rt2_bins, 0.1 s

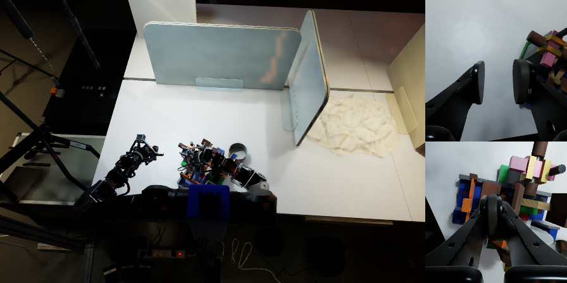R 278 88 217, 28 46 -85, 94 -33 13, 0. L 319 270 238, 67 -19 -72, -10 -98 17, 31. Camera -200 -13 1278, 48 1 -88, 4 -100 1

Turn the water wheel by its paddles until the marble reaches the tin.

0 144 119 130 137 142 115 255 128 128 128 128 128 128 161
